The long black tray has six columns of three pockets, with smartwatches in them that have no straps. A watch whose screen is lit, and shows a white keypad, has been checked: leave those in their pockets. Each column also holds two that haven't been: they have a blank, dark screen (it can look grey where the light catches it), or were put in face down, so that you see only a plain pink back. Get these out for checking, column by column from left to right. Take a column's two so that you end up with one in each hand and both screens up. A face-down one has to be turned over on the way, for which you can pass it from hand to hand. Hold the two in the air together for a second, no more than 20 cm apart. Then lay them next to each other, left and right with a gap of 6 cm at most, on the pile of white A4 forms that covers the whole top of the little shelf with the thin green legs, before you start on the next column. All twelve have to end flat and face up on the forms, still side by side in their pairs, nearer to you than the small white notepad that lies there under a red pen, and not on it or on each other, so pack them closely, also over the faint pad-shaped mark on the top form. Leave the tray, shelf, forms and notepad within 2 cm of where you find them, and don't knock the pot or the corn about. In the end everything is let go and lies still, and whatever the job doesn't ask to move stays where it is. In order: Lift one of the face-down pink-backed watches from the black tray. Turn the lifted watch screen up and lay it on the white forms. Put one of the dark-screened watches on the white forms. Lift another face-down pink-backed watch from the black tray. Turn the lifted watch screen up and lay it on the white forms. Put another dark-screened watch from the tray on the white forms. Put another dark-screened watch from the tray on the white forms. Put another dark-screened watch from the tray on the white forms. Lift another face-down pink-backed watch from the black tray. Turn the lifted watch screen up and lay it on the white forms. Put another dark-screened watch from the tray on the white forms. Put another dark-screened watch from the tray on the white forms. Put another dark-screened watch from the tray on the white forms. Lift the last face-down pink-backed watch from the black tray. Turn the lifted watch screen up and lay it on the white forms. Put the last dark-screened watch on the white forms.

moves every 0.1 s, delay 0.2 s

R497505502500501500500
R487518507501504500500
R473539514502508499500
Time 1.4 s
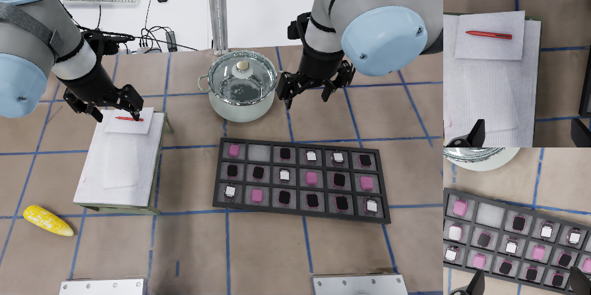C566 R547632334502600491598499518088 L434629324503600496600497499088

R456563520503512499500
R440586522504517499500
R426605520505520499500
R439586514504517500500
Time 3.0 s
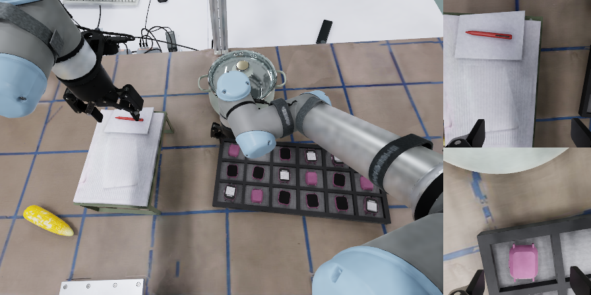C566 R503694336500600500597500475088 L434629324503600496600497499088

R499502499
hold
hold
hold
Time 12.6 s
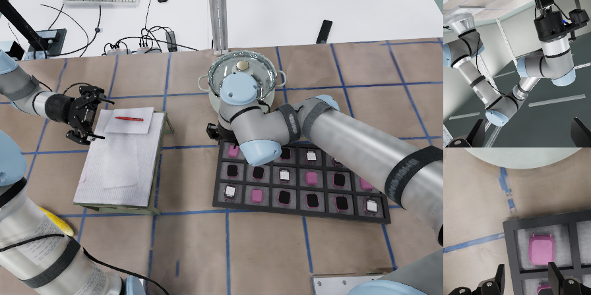C566 R498687334489599506597512477049 L427631325593486466527463589088

R505510500498501496500
R505509500498501497500
R505509500498500497500
R504509499498500497500
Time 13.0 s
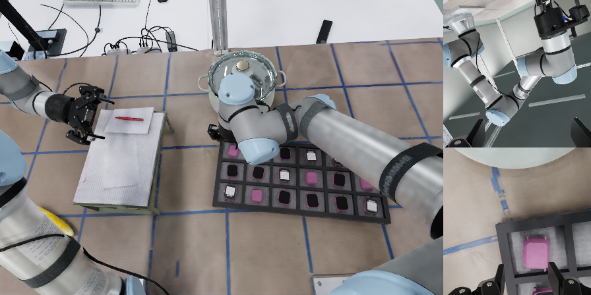C566 R499690334493600504597508476049 L427631325593486466527463589088

R504508499499500497500
R503507499
R503507499499500498500
R503506500
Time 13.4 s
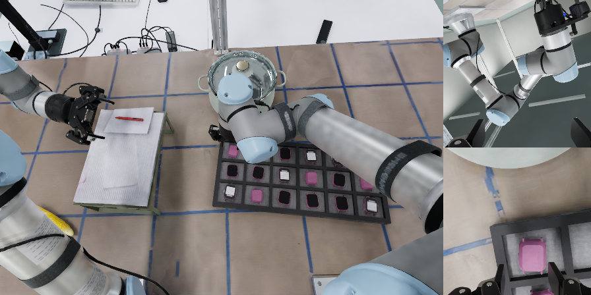C566 R500691335495600503597505475049 L427631325593486466527463589088

R503506500498500498500
R502506500
R503505500
R502505500499501498500
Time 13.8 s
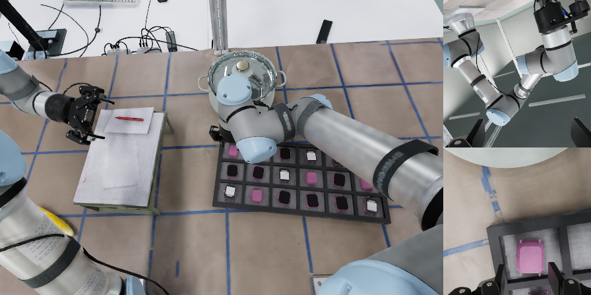C566 R501692334497600502597504475049 L427631325593486466527463589088

R503505500
R502505500
R502505499
R502505499499500499500
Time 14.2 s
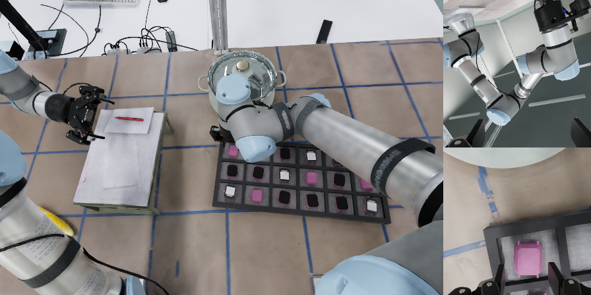C566 R502693335498600502597502475049 L427631325593486466527463589088

R502505499
R502505499499500498500
R502505499
R501504500
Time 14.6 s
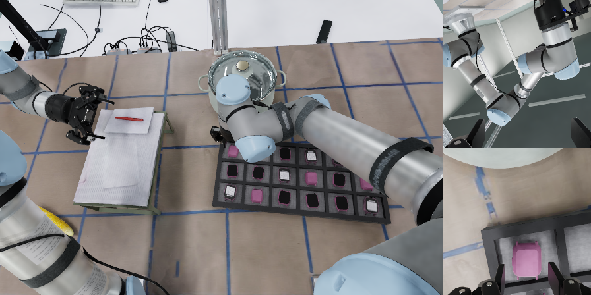C566 R502694335499600501597502474049 L427631325593486466527463589088

R501503499
R500503499
R500502499
R500502499
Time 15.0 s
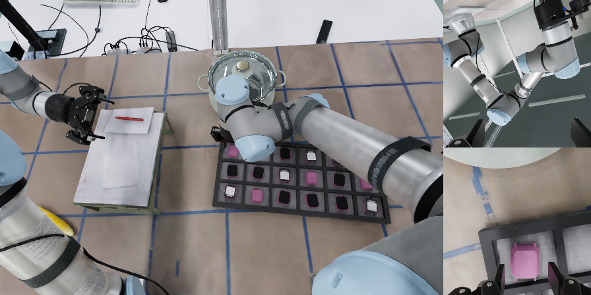C566 R503694335500600501597500474049 L427631325593486466527463589088

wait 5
R500504500
R501508500
R501513500
R501516500
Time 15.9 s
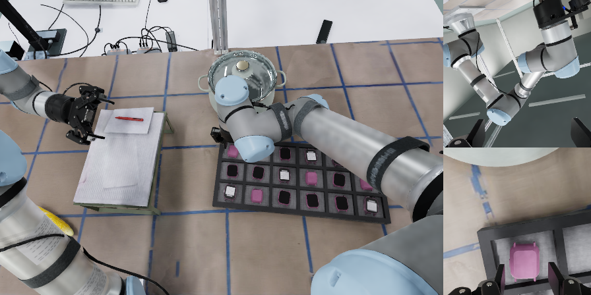C566 R503695334500600501597500474049 L427631325593486466527463589088

R500518500
R500518501
R500514501
R500510501
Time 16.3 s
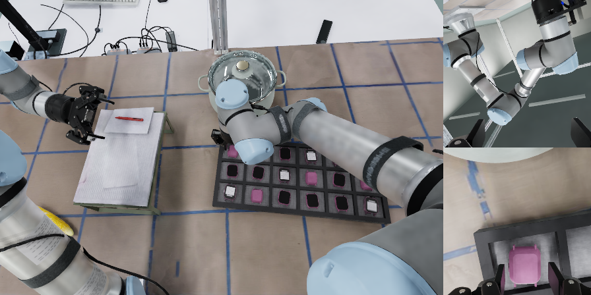C566 R503699334500600501597500475049 L427631325593486466527463589088

R500506501
R501503500
R501501500500500500470
R501500500500500500470
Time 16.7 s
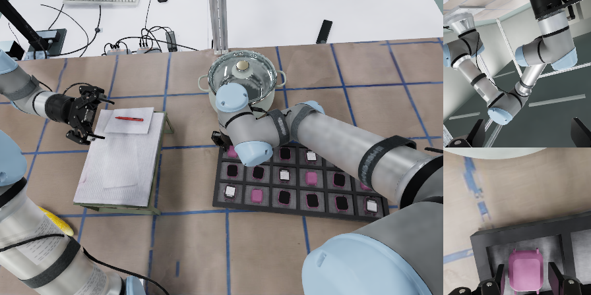C566 R503702334500600501597500475049 L427631325593486466527463589088

R500499500500500500470
hold
R500498500500500500481
R500498500500500500481
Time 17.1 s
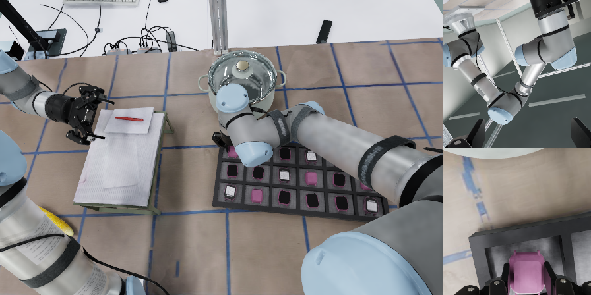C566 R503702334500600501597500475038 L427631325593486466527463589088

R500490500500500500481
R500483500
R498474501
R496469501
R487457499504499507490
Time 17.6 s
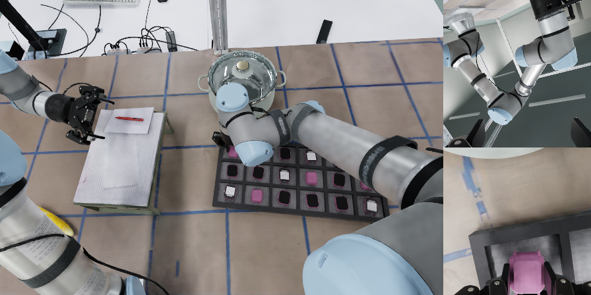C566 R503701334500600500597500475038 L427631325593486466527463589088

R479447498507498513490
R468441496511496520490
R461438495513495525490
R454438494515494527490
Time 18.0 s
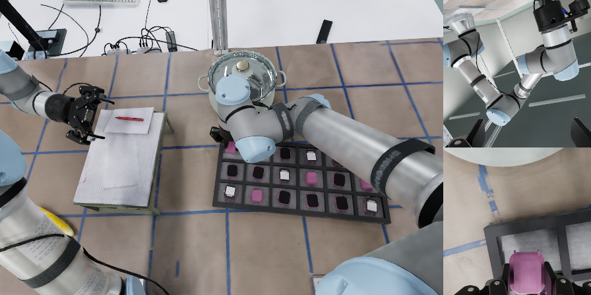C566 R500691334496600503597505475038 L427631325593486466527463589088

R450438493516494529490
R447439492516494529490
R445440492517494530490
R443442491517494530490
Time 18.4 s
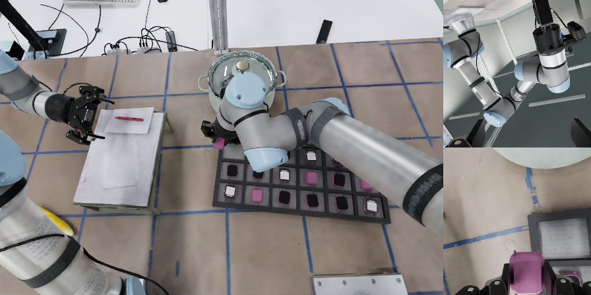C566 R490677333474596513594528481038 L427631325593486466527463589088

R441443491517494530490
R440444490516494530490
R439445489516494530490
R439446489516494530490
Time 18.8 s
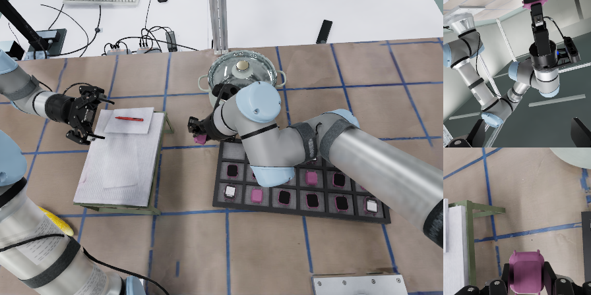C566 R476663331451584524585553491038 L427631325593486466527463589088

R438447488516494529490
R438449488516494529490
R437449487516494529490
R437450487516494530490
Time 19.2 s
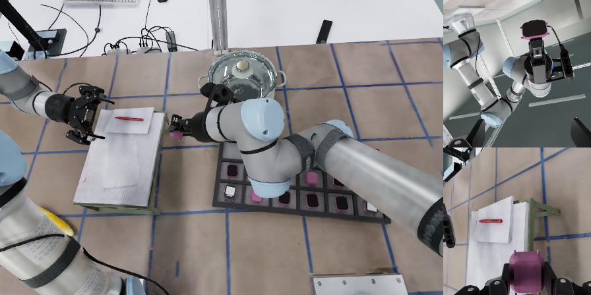C566 R462650329431565531569572503038 L427631325593486466527463589088

R437450487516494530490
R440452488516494528490
R443455488515494527490
R452463489513495523490
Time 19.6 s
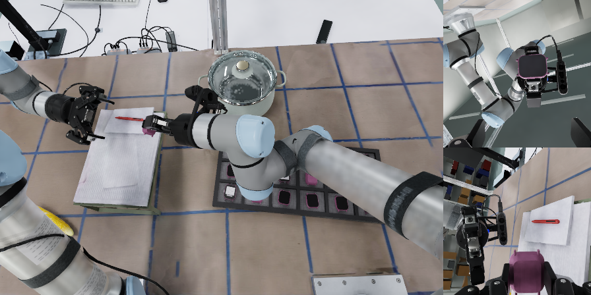C566 R447638327416542535549586516038 L427631325593486466527463589088

R459470490510496519490
R472480493507497513490
R482488495504498508490
R490493497502499504490
